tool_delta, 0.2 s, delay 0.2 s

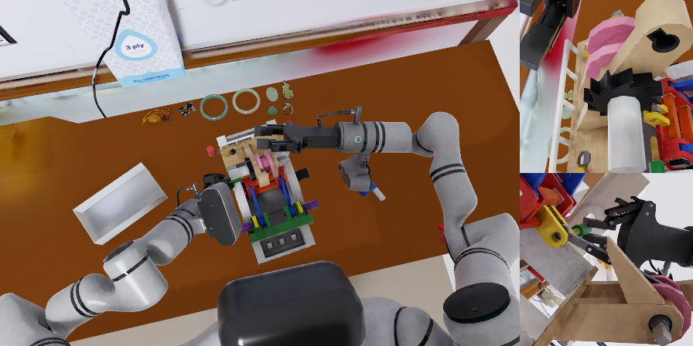R 8 694 248, -100 -9 -3, 9 -72 -69, 52. L -68 819 190, 34 75 56, 29 49 -82, 11. Camera 975, 0 97 25, 100 0 0

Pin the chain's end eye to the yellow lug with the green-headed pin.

R500500500500500500499 L509500504500500500489
